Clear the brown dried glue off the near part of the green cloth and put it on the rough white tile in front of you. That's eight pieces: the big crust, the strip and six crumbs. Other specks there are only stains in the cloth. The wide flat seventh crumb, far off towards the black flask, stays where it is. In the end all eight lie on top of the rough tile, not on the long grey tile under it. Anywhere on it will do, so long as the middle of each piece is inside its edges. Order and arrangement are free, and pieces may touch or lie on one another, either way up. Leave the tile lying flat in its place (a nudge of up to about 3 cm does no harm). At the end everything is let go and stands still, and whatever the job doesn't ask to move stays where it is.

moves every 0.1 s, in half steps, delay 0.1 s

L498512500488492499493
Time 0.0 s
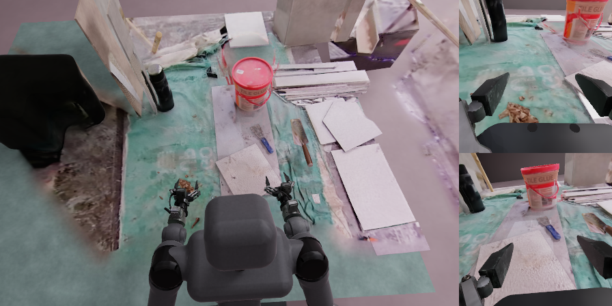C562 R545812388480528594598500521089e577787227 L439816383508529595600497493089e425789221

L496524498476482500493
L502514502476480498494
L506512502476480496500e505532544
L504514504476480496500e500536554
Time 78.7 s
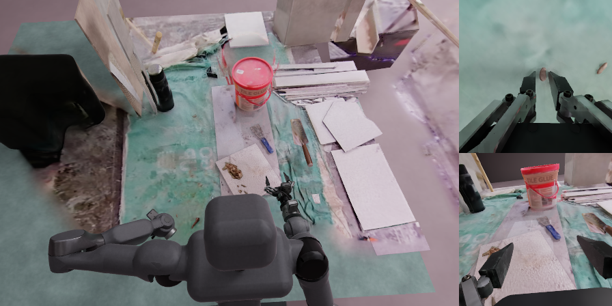C562 R545812388480528594598500521089e577787227 L407860332482597517566500575017e358732283

L502502498500500500492
L500502498500500500494
L502502498500500500495
L502500498498500500495
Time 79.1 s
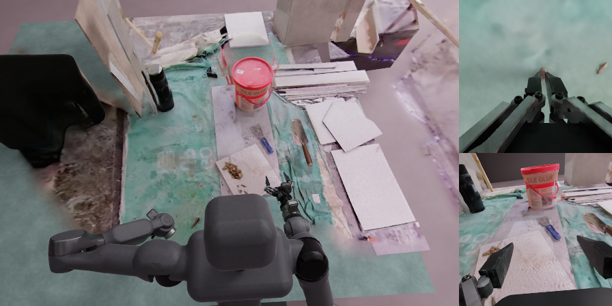C562 R545812388480528594598500521089e577787227 L407861332482597517566499575009e358732283

L502500498498500500495
L502502498500500500504
hold
hold
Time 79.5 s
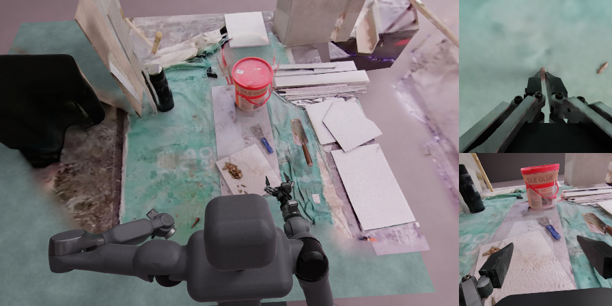C562 R545812388480528594598500521089e577787227 L407861332482597517566500575009e358732283

hold
hold
L506478502500502500490
L508458505
L527444518500504498492
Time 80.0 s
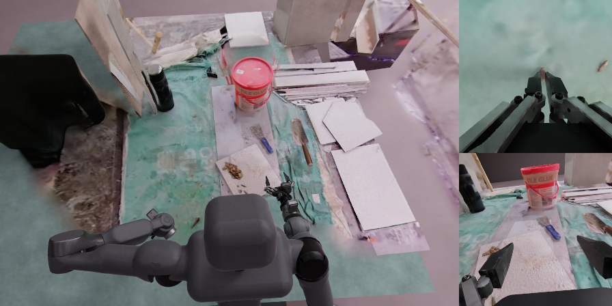C562 R545812388480528594598500521089e577787227 L407859331482597516567500574009e358732283

L544444527
L558456534502506498492
L565468536502508496492
L567482536502506496492
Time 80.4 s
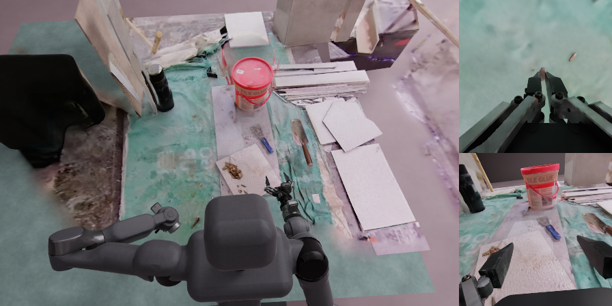C562 R545812388480528594598500521089e577787227 L416850335483597515569501572009e358732287

L567490538502506498492
L567496536500506500492
L563496536500504500492
L565496538500506498492e531536566
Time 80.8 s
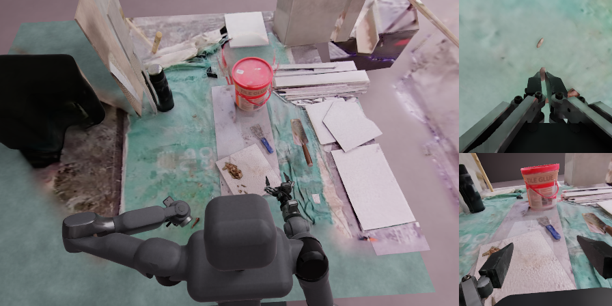C562 R545812388480528594598500521089e577787227 L429848341485598515572500570009e362738301

L565498538e532534564
L564500534500504498492
L564498534500506498492
L563496536500504500492
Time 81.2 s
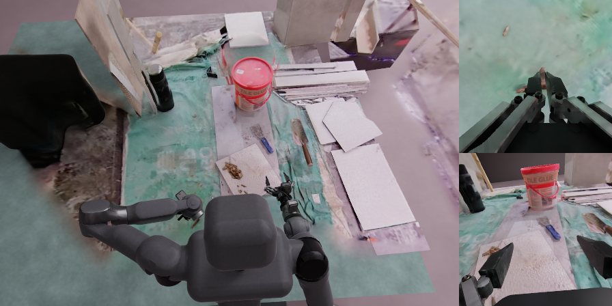C562 R545812388480528594598500521089e577787227 L443849348487598515574500567009e370745315

L563496538500504500492
L563496538500506498492
L563496538
L563496536500504500492e554496564
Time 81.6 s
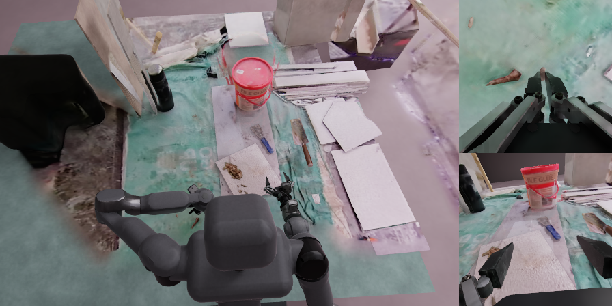C562 R545812388480528594598500521089e577787227 L456848354488598514577500564009e379749327

L563498536500504500492e556492562
L559498540502506500492
L561498536
L563496536500504498492
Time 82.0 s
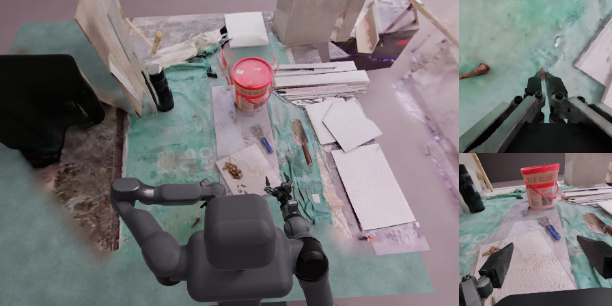C562 R545812388480528594598500521089e577787227 L469849360489598514579500561009e390750339

L565496536500504498492
L563496536500504500492e559496542
L565496536500504500492e561494540
L561496540500506500492
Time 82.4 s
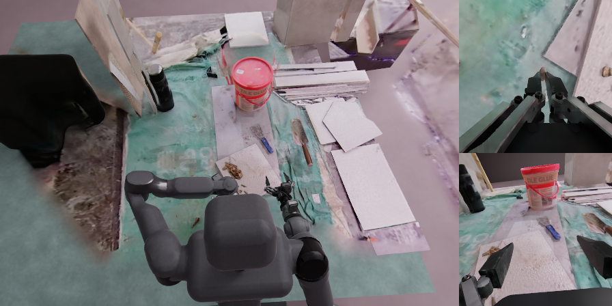C562 R545812388480528594598500521089e577787227 L482848366490599514581500558009e402751347

L561498536
L563496538500504498492
L565496536
L565498536500504498492
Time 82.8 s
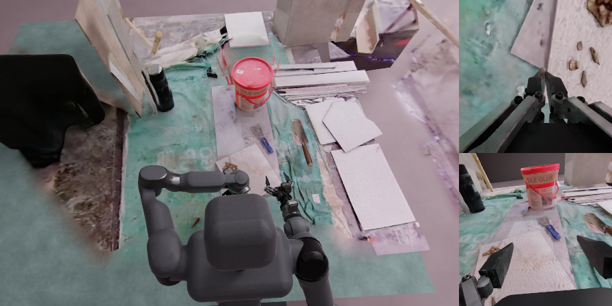C562 R545812388480528594598500521089e577787227 L495848373491599513584500555009e414752352

L564498532
L562502534500504500492
L560504530
L535504520
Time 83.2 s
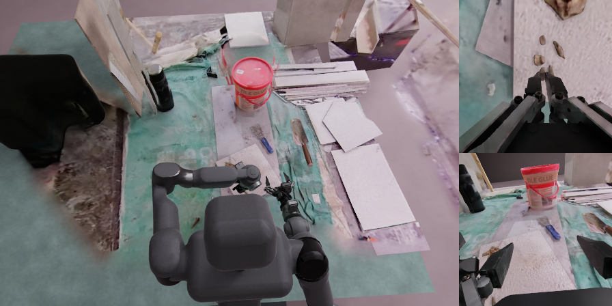C562 R545812388480528594598500521089e577787227 L508849379492599513586500552009e426753356

L527510516498502498492e526518498
L529514516e528522496
L531514514
L525510512
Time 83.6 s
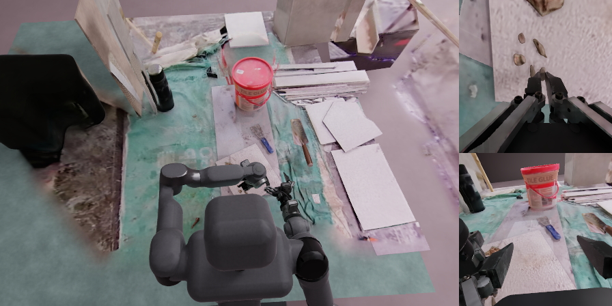C562 R545812388480528594598500521089e577787227 L514851382493599512586500551009e432756356

L517506509500502500492
L510508505
L508510503
L506512502
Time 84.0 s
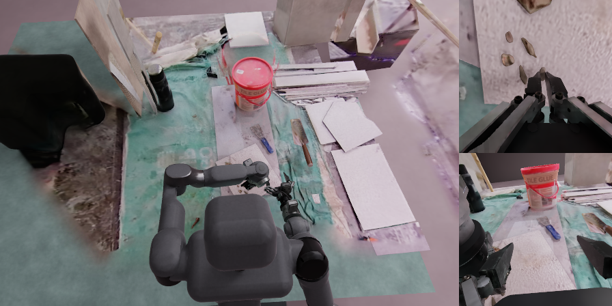C562 R545812388480528594598500521089e577787227 L517853384493599512587500550009e436757356

L508512501
L508512503e508518493
L506512502e505518492
L506506498
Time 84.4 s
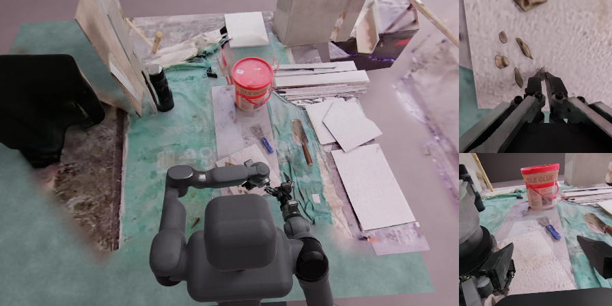C562 R545812388480528594598500521089e577787227 L518856384493599513587500550009e437759355

L504498500
L504496502
L504496502
L504496500
L504496500
hold
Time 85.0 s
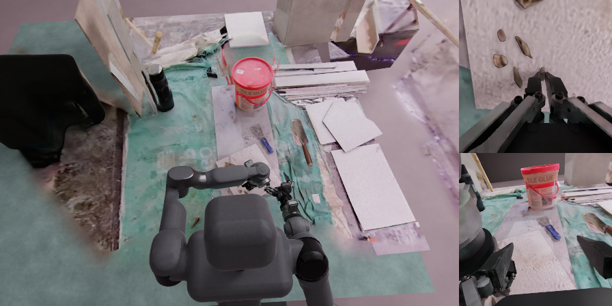C562 R545812388480528594598500521089e577787227 L518857384493599512587500550009e438760355

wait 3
L500496500500500500515
L500496500500500500515
L492478497500502500512
L479462491
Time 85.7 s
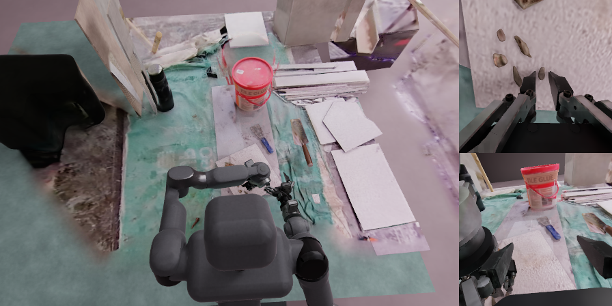C562 R545812388480528594598500521089e577787227 L518855384493599512587500549020e437760355

L459462489502504500500
L447470482502506500500
L436482474502506500500
L434490472502508500500
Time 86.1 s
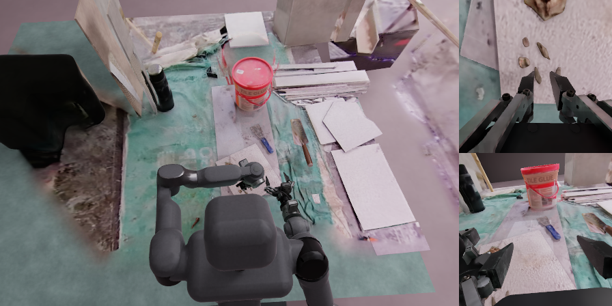C562 R545812388480528594598500521089e577787227 L510849381493599514588499547022e427756355

L434498470500508502500
L436498470502508502500
L436500472502508500500
L434502470500506500500e439470484
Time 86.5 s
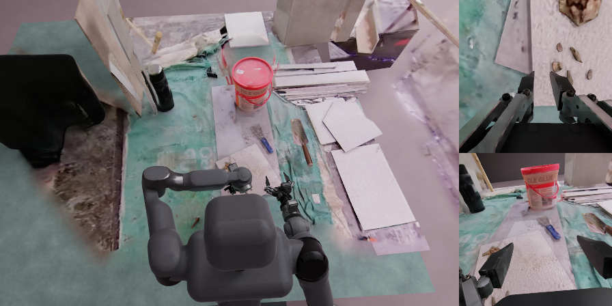C562 R545812388480528594598500521089e577787227 L496848376493599515590499543022e414753352

L434500470500506502500e441464484
L432498473502508502500
L432500473502508502500
L432502471500506502500
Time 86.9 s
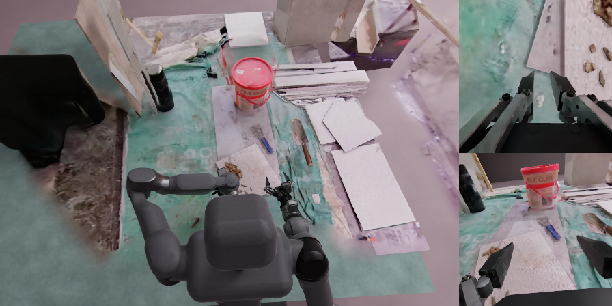C562 R545812388480528594598500521089e577787227 L483848371494598517592499539022e401748347

L436502470500506500500
L434500470502506500500e444468466
L434500468502506502500e446464466
L432500471502506502500
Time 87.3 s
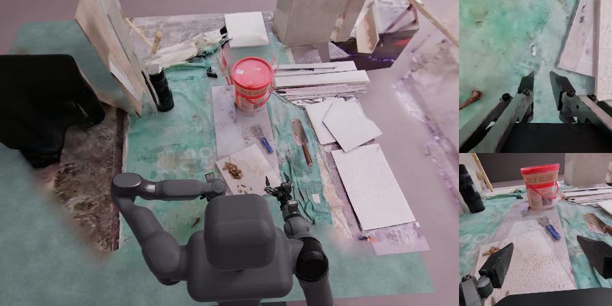C562 R545812388480528594598500521089e577787227 L470848366494598519594499535022e389744340

L434502468500506500500
L434502468500506500500
L434500470500506502500
L434500468500506502500
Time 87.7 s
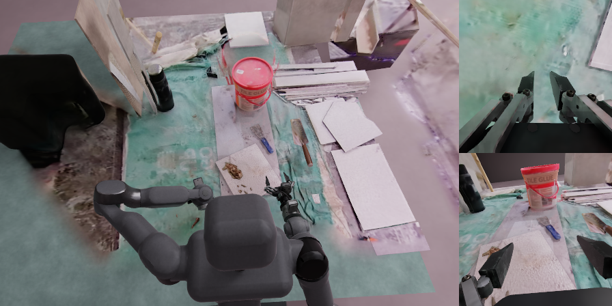C562 R545812388480528594598500521089e577787227 L456848361494598520595499530022e378739330

L436500470500506500500
L434502468500506500500
L434502470502506500500
L434502466
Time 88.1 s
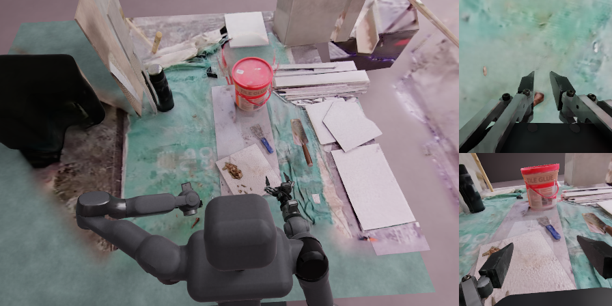C562 R545812388480528594598500521089e577787227 L442848356495597522597499525022e368734317

L434508466500504502500
L440514472500506502500
L462512478
L469512484e487502457
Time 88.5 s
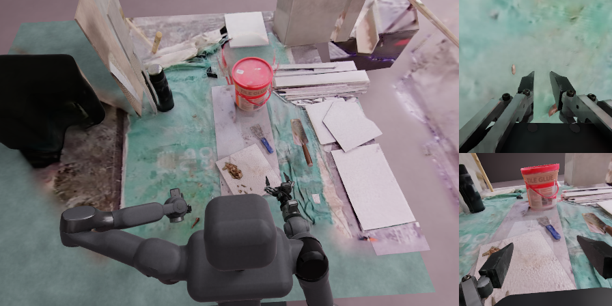C562 R545812388480528594598500521089e577787227 L430849351495597523598500522022e362731302

L469514486500502500500e487502457
L467518484
L471516488500502500500
L479512489
